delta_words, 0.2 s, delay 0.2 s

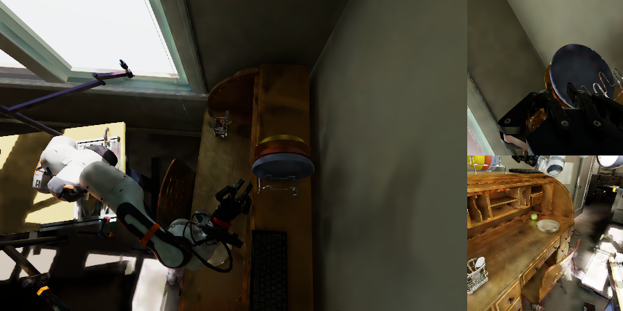R 37 713 105, 54 -33 77, 79 50 -34, 31. Camera 1270, 0 96 28, 100 0 0

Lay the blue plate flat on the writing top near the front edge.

R right 21 up 21 away 25 tipaway 1 open 7
